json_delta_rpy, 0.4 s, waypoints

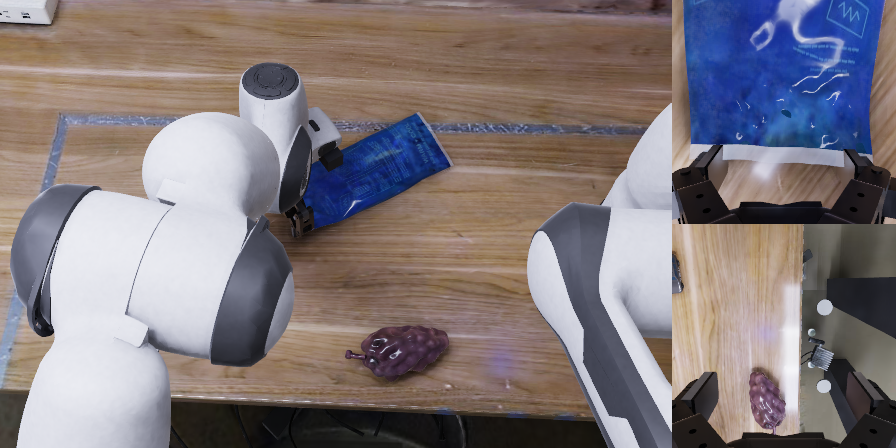R 335 -249 323, 0 0 -100, -100 2 0, 85. L 596 119 14, -1 0 -100, -82 -57 1, 72. Camera -17 18 1144, 46 2 -89, 4 -100 0

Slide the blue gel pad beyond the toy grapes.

{"right": {"position": {"x": 30.7, "y": -18.9, "z": -40.0}}, "left": {"position": {"x": -20.7, "y": 19.3, "z": 50.0}, "rotation": {"roll": 0.1, "pitch": -0.3, "yaw": -0.2}}}
